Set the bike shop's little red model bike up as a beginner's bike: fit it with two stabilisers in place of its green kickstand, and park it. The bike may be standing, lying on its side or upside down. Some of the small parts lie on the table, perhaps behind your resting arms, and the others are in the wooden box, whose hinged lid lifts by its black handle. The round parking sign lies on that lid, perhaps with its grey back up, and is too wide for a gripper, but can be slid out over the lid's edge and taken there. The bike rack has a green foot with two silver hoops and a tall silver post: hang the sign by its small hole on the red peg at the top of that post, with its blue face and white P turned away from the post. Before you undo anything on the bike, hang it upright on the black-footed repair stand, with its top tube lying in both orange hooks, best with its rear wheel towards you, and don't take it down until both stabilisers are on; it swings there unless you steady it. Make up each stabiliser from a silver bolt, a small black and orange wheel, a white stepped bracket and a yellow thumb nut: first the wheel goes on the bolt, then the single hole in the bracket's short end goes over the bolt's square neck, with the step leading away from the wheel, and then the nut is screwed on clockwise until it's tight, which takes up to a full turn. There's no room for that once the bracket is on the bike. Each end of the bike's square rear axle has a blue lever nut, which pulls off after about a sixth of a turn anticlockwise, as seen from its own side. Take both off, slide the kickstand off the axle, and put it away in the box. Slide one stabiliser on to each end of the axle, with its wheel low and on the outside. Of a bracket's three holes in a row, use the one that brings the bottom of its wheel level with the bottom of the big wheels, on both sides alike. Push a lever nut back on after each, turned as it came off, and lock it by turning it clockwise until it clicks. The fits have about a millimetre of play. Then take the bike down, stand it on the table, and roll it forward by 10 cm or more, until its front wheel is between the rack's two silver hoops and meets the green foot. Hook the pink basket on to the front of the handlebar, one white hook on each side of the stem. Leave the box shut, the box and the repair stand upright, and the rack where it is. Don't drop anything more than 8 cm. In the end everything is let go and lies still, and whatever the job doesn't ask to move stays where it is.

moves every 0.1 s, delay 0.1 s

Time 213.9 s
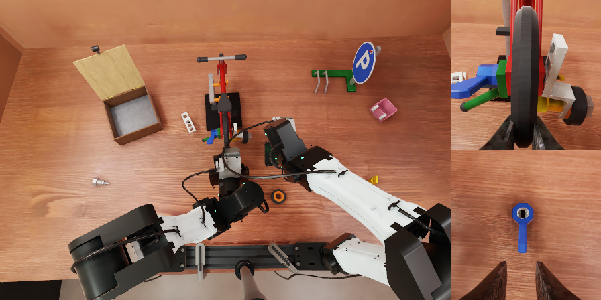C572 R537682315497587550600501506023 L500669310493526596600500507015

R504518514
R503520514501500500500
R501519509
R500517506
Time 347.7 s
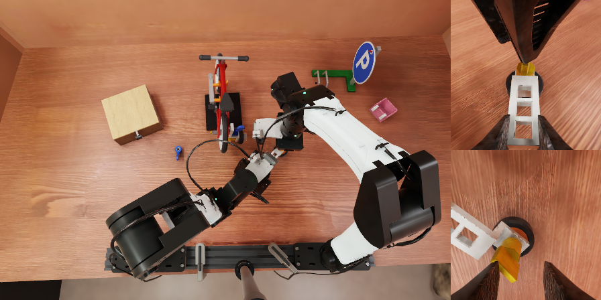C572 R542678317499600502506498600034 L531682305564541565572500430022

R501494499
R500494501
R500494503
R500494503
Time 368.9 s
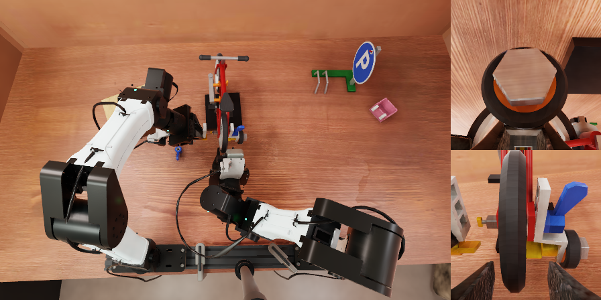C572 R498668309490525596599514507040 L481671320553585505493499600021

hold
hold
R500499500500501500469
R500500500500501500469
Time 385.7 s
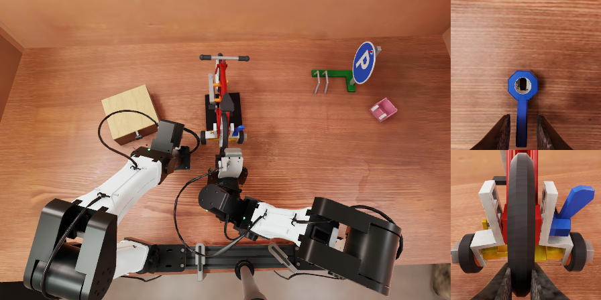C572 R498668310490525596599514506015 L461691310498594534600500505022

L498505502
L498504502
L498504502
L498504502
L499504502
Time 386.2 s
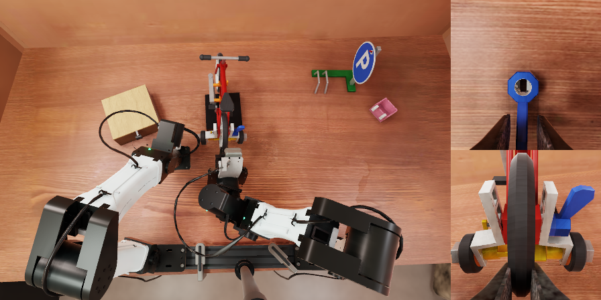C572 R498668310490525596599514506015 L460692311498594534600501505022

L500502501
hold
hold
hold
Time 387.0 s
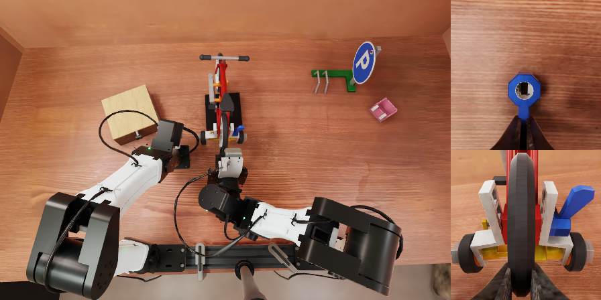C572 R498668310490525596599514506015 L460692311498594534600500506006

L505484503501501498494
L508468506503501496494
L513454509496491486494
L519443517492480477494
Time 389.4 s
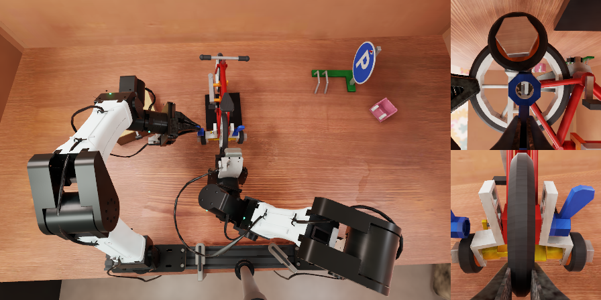C572 R498668310490525596599514506015 L481662321587549507493499600006

L509489495500501496494
L509489496500501496494
L507490496500501497494
L504493499
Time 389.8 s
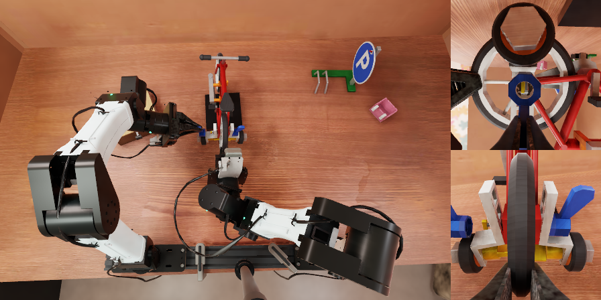C572 R498668310490525596599514506015 L482660321588547506493499600006

L502496499
L501498500
hold
hold
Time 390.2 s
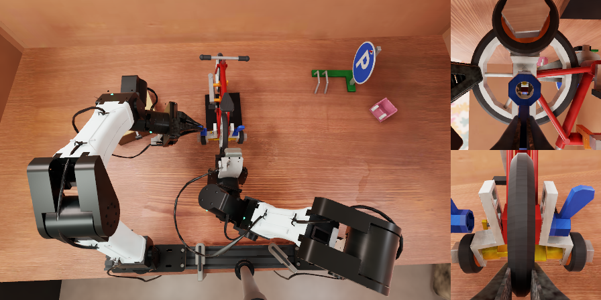C572 R498668310490525596599514506015 L483659320589546506494499600006

hold
L503501501499500500494
L506503501498499500494
L508504500499499500494
L508506499
L505505498
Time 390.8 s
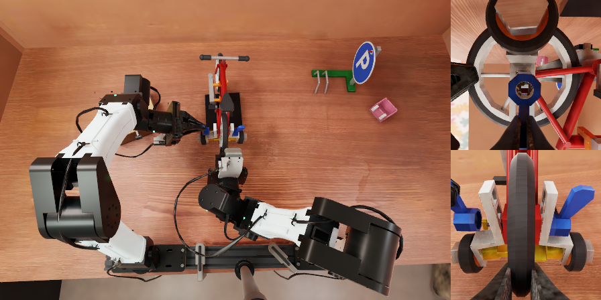C572 R498668310490525596599514506015 L486659321589546506494498600006

L502504499
L500503499
L500503500
L500503499
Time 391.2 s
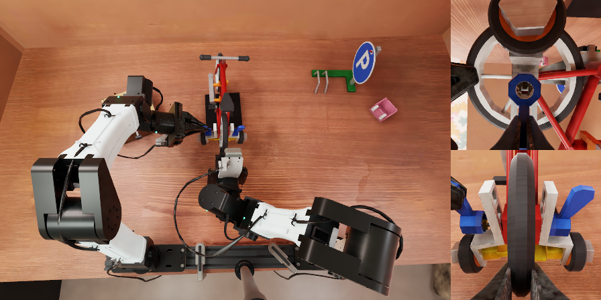C572 R498668310490525596599514506015 L486660321589546506493500600006

L500503499
L499502499
hold
L502501501
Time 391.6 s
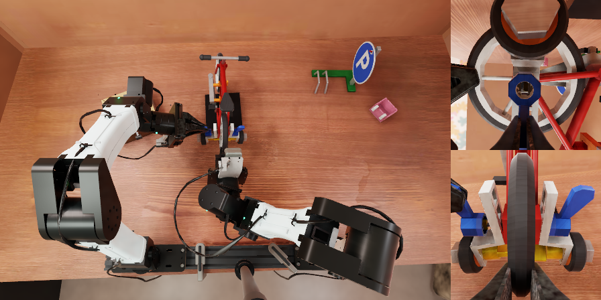C572 R498668310490525596599514506015 L486660320589546506493501600006

L504502501
L504502500
L501502499
hold
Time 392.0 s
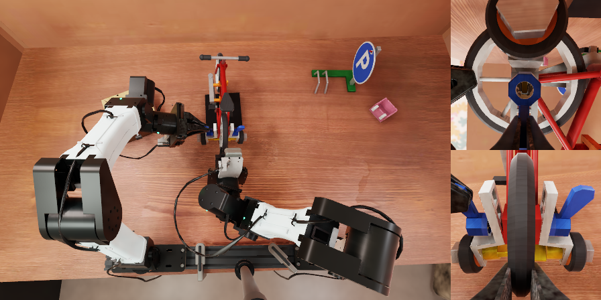C572 R498668310490525596599514506015 L488660320589546506493500600006

hold
hold
L501502501499499502494
L503502501498497503494
L505501501499497503494
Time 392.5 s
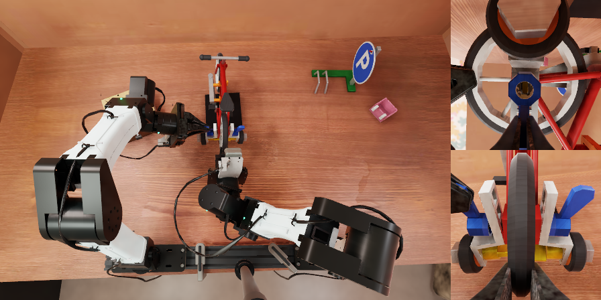C572 R498668310490525596599514506015 L488660321589546507493500600006

L506500500500498502494
L505500500
L504500500
L504499500
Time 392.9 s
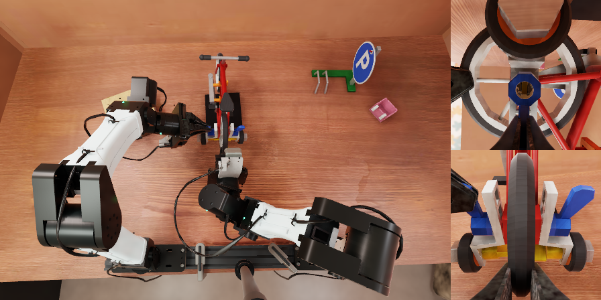C572 R498668310490525596599514506015 L489660321587548509490500600006

L503499500
L503499500
L503499500
L503499500
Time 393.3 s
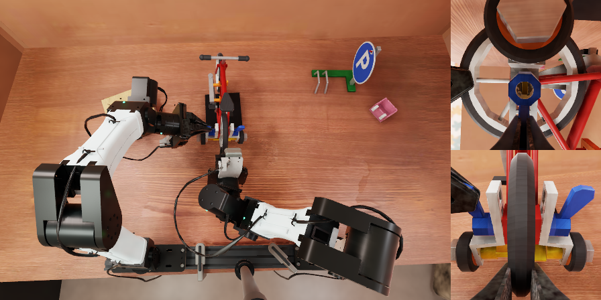C572 R498668310490525596599514506015 L489660321587548509490500600006

L502499500
hold
L502499500
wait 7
L501500499507501500494
L501501498515502501494
L501502496523503501494
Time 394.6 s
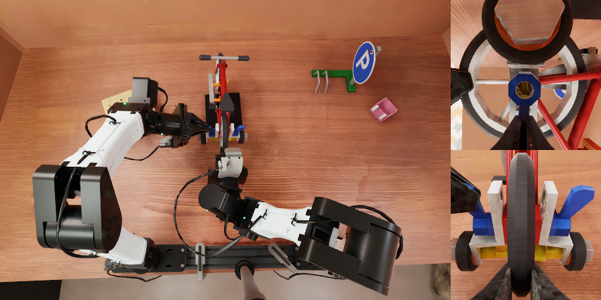C572 R498668310491525596599513506015 L489661321587547511490494599006

L500502494527504502494
L500502493529505503494
L500502493530506503494
L499502494531506503494
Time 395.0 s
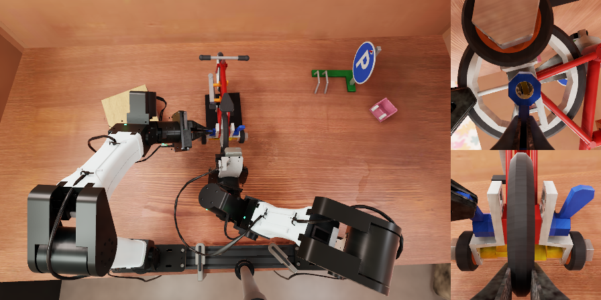C572 R498668310491525596599513506015 L489662319587543523494464593006

L499503494531506504494
L497503494531505503494
L495502495531504503494
L496506495530504503494
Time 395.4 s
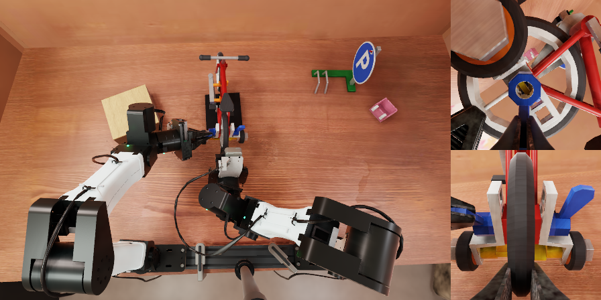C572 R498668310491525596599513506015 L489663317588535532499434575006

L496510495528505503494
L496509497525504503494
L496509498522504503494
L497505498517503502494
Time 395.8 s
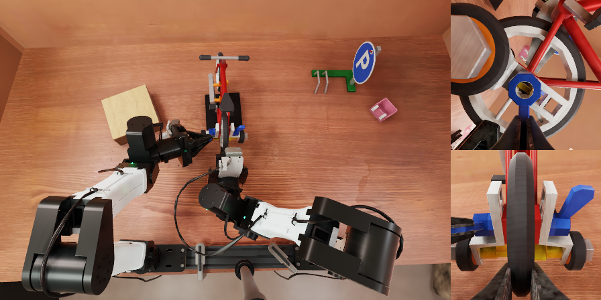C572 R498668310491525596599514506015 L489664316588527539503415552006

L497502499513502502494
L497501500508501501494
L497501501505501501494
L497501501503501501494
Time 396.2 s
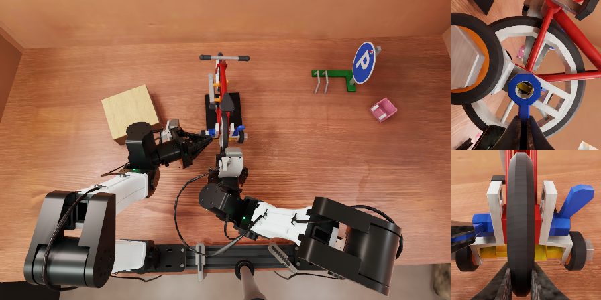C572 R498668310490525596599515506015 L489665315588524541504410544006

L497500501503501501494
L497500501503501500494
L497500501503501500494
L497500501
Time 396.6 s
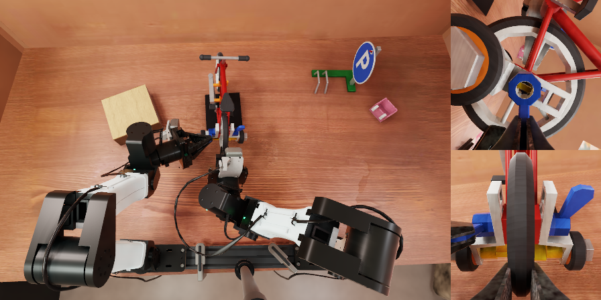C572 R498668310490525596599515506015 L489665315588524541505410543006

L498500501
L498500501
L498500501
L498500501
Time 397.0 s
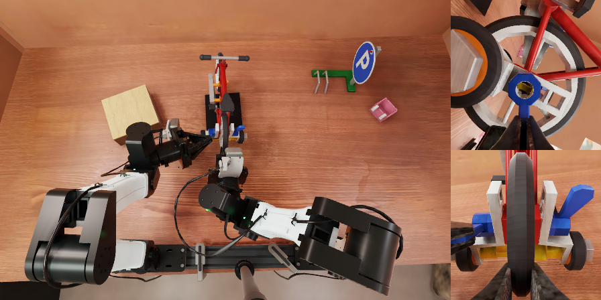C572 R498668310490525596599515506015 L489665315589523540505409541006

hold
L500500501499500500516
L500500500499500500516
L500500501499499500512
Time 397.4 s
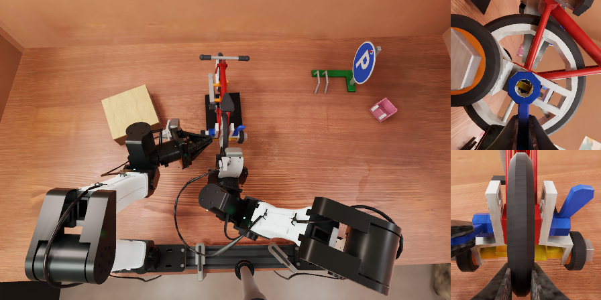C572 R498668310490525596599515506015 L489664315589523539505409541015

L498501504
L489498500500497502500
L480493496500496502500
R500499500500499499536 L470478493503489502509
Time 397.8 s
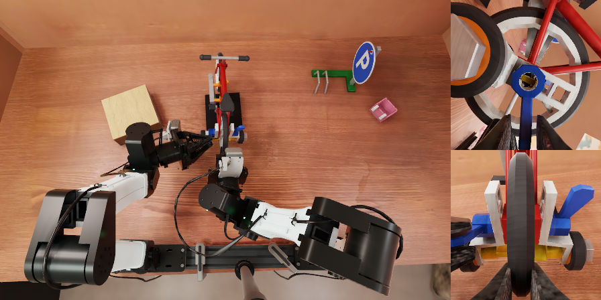C572 R498668310490525596599515506015 L488665314590524538505410543021

R500500500500499499536 L466466490506483502509
R500500500500499499520 L480457494515479502500
L495455503522476501500
R501495486500500501500 L511471518521478500500
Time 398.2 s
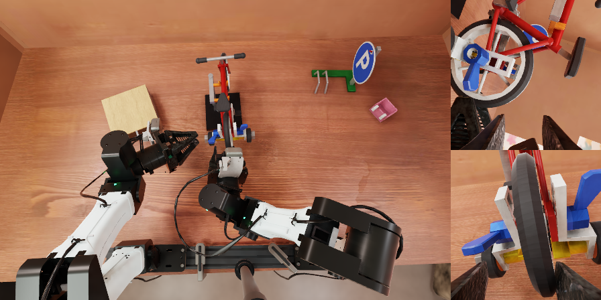C572 R498668310490525596599515506050 L481649311583516553502403525030

R503489473501501503500 L520490528516480498500
R503488469501500503500 L514508530508484498500
R501487474501501505500 L506516525502486499500
R502492486500502504500 L498511516500489499500
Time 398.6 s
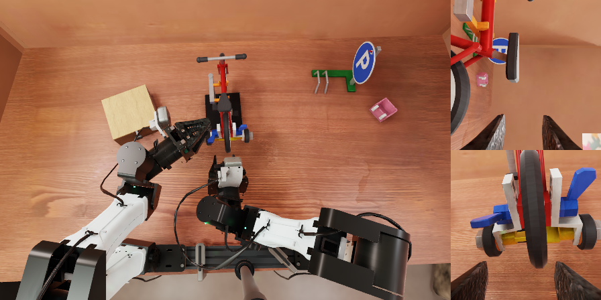C572 R498668303489526596599512508050 L490640317578499563500400498030

R502494493501502505500 L496508510499492499500
R501492498501502506500 L495507507498493500500
R501492498501501505500 L496507505497494500500
R500492498501501504500 L497507504497495500500
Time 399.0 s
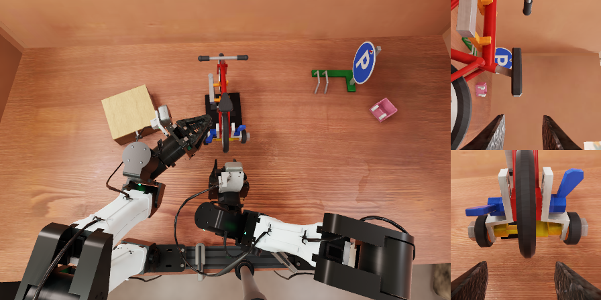C572 R499668300490526596599512507050 L490641319575497566500400496030

R500493498501500504500 L497507503497496500500
R500494499 L497507502497496500500
R500497499 L498507501497498500500
L498506500
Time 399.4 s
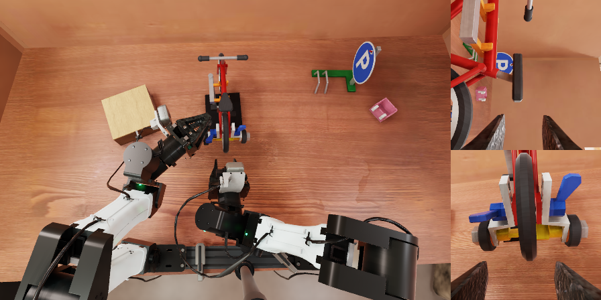C572 R499666300490525596599515507050 L489642320573498569500400497030

L499504499
L500504499
hold
hold
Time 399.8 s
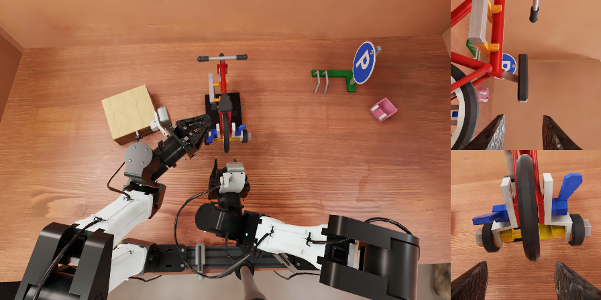C572 R499666300490525596599515507050 L489642320572499569500400498030

hold
hold
hold
hold
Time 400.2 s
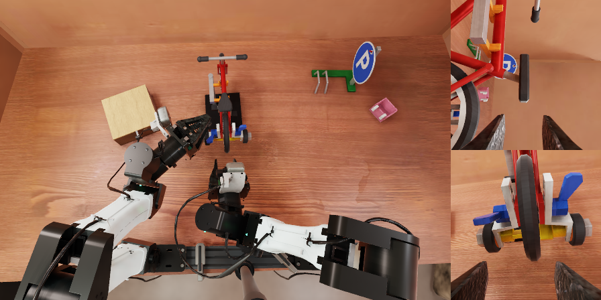C572 R499666300490525596599516507050 L489643320572499569500400499030

hold
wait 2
L504500506500499500500
L508501512
L514498517
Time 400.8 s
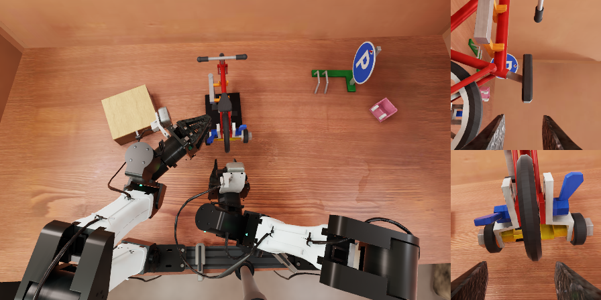C572 R499666300490525596599516507050 L490646321573502569500400502030

L517489521
L516480522505499499500
L513480520506498499500
L511482518505499499500
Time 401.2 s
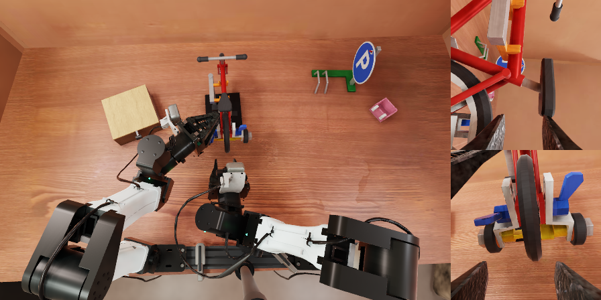C572 R499666300490525596599516507050 L495646325573503568501400504030

L512486516504499499500
L508486514504499499500
L505487512504498499500
L503488510503498499500
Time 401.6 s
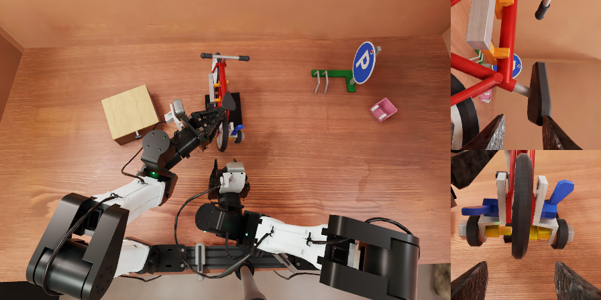C572 R499666300490525596599516507050 L497646326574502568501400503030

L503488510503498499500
L503488510503498499500
L503488510503498499500
L502489508503499499500
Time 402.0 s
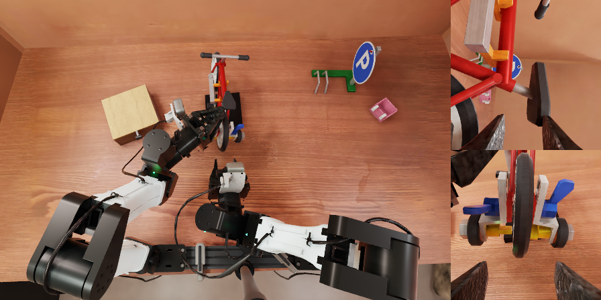C572 R499666300490525596599516507050 L498645327573502568500400502030

L501491505
L501493502
hold
L500501498
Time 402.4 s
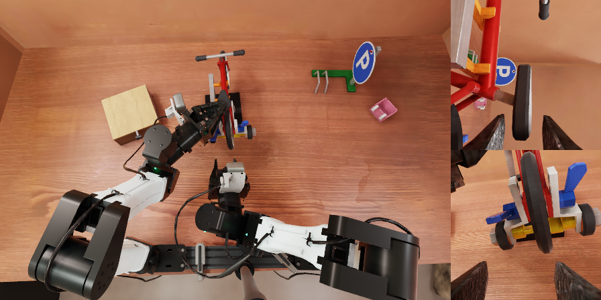C572 R499666300490525596599516507050 L498643329572500569500400500030

L500501498
L500501498
L500501498
L500501498
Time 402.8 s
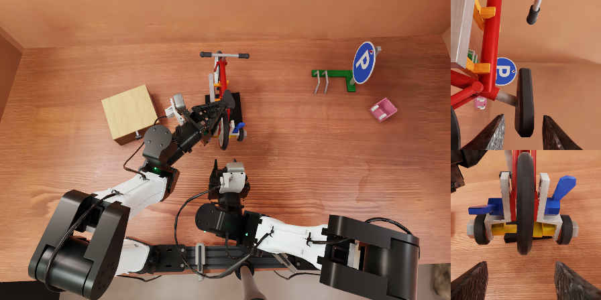C572 R499666300490525596599516507050 L498643329572500569500400500030

L499501498
hold
hold
L500501498
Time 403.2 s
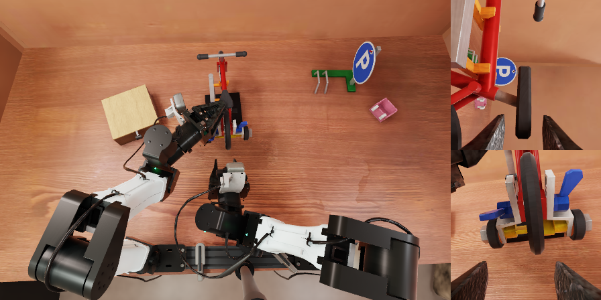C572 R499666300490525596599516507050 L498643329572500569500400500030

L500501498500500501470
L500501498500500501470
L500501499500500501490
L499500499500500501491
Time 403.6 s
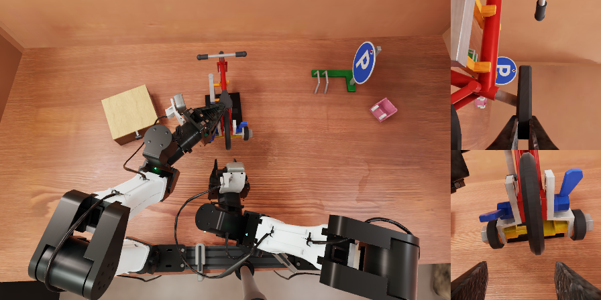C572 R499666300490525596599516507050 L498643329573500569500400500010

L499500499500500500491
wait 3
L499493498501500500491
L499486497502499500491
L499483498
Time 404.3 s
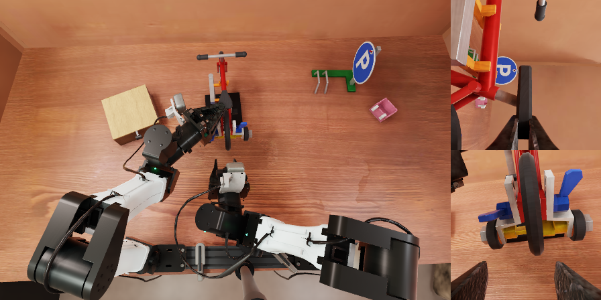C572 R499666300490525596599516507050 L498642329573501569500400501010

L499480500503499499491
L499482502503499499491
L500483504503499499491
L500483505504499499491
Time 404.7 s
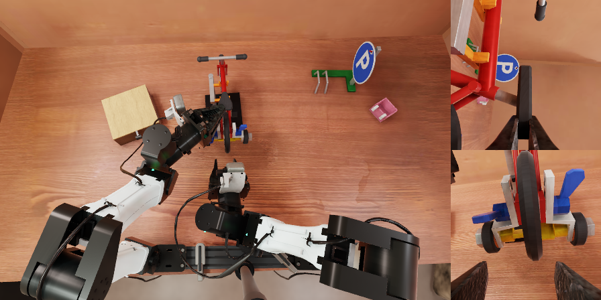C572 R499666300490525596599516507050 L498642327573503568501400504010

L500483506504499499491
L500483506504499499491
L500484506504499498491
L500484506505499498491
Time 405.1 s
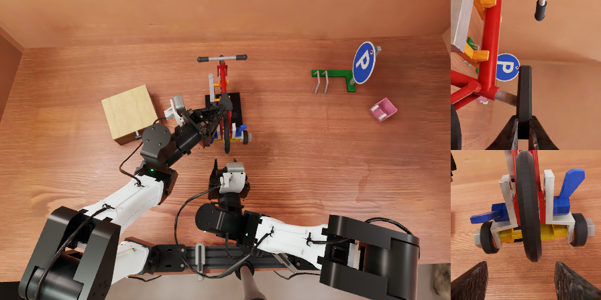C572 R499666300490525596599516507050 L498642327573504568502400505010

L500485506504499498491
L500485506504499498491
L501485505504499499491
L500487504505499499491
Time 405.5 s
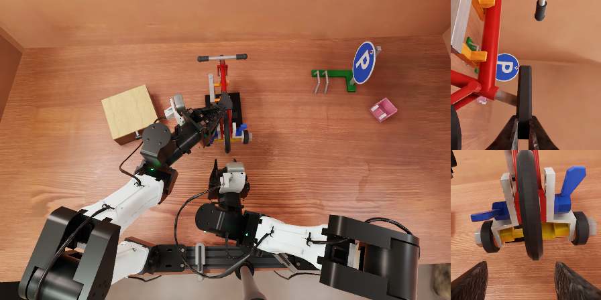C572 R499666300490525596599516507050 L498641328573504568501400505010

L500490503504499500491
L500494501503499500491
L500495501
L500496500
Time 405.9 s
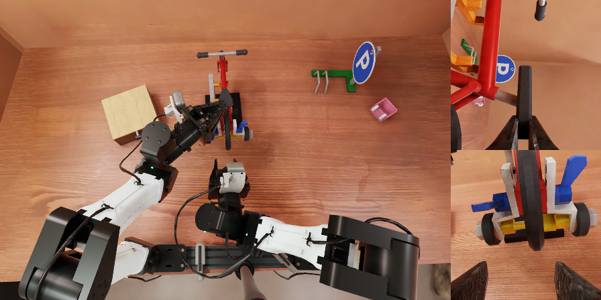C572 R499666300490525596599516507050 L498639329573502569500400503010

L500497500
L500497500
L500497500
L500497500
L500498500
L500498500
L500498500
L500498500
L500498500
L500498500
hold
L500498497
L501498493501500499491
L500498494
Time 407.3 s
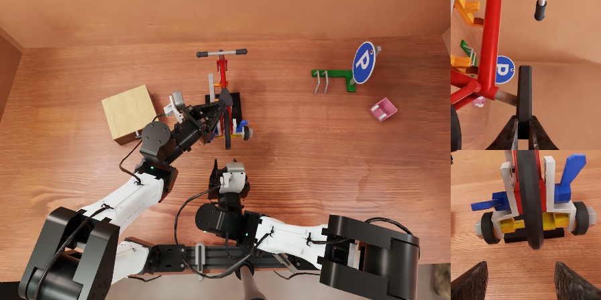C572 R499666300490525596599516507050 L498639329572502569500400502010

L499499494
L498501495
L497502496
L497502496
L497502496
L497502496
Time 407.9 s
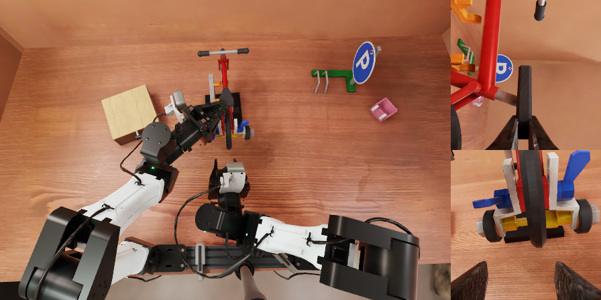C572 R499666300490525596599516507050 L499638328573500568500400501010

L497502496
L498504498
L499507499
L499507500
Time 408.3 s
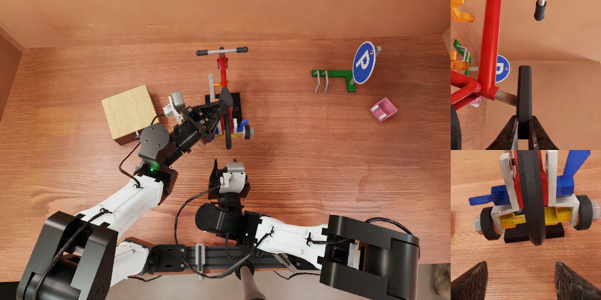C572 R499666300490525596599516507050 L499637327573499569499400499010

L499507500
L500507499
L500506499
L501505499
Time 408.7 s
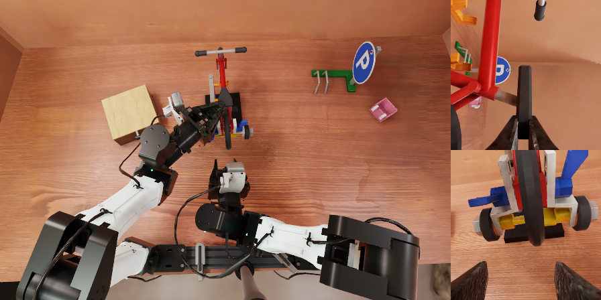C572 R499666300490525596599516507050 L498637328572499570499400499010

L502504499
L502504498
L502504499
L502504498
L503504497499502500491
L503504497
L503503498
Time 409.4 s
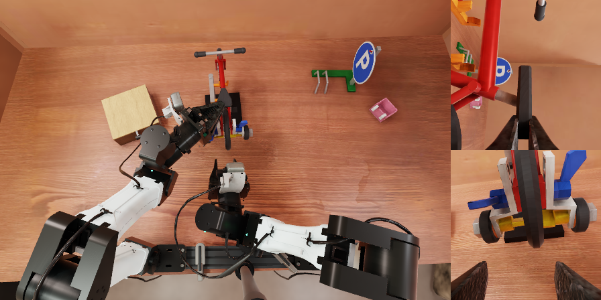C572 R499666300490525596599516507050 L498638327571500570500400500010

L502502499
L503501499
L503502499
L503502499
L502501499
L502502499
L502502499
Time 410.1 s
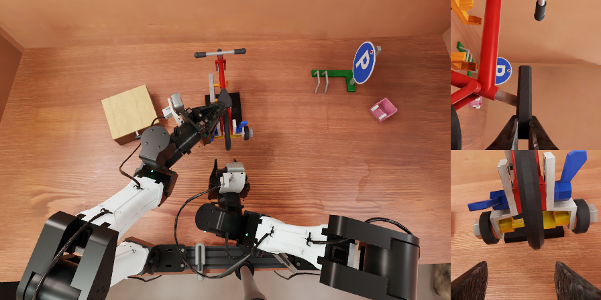C572 R499666300490525596599516507050 L498638327571500570499400500010

L502502499
L502502499
L501502500
L500502500
L500502500
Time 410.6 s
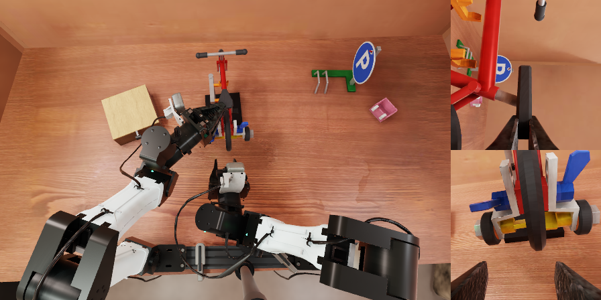C572 R499666300490525596599516507050 L498638327572500569499400500010

hold
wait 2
R515489500495504504500 L505498505
R529478499491509509500 L510496509501499500491
R547463494488513512500 L514494510
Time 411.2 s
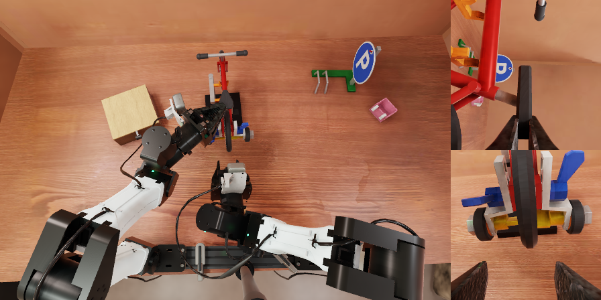C572 R505666298494531595600508504050 L500640327573501568500400502010

R556455492487516514500 L515489510503498499491
R560451490486516514500 L517489509503499499491
R560451489486516513500 L520490507
R561455489486516510500 L520491507
